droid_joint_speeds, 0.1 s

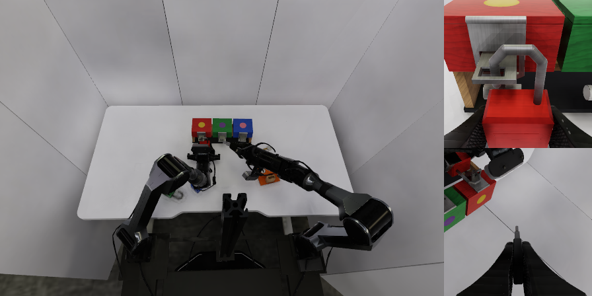R joints 30 78 -39 -53 -21 -86, 300 -35 257, 59 73 -35, -32 61 73, 7. L joints -45 129 -53 -51 -61 15, 425 83 46, 94 -2 -34, -2 -100 -1, 48. Camera -140 27 1003, 50 -2 -86, -1 -100 2

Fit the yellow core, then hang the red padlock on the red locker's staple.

[0.00, 0.00, 0.00, 0.00, 0.00, 0.00, 1.00, -0.01, 0.09, -0.01, 0.03, -0.03, -0.10, 0.95]
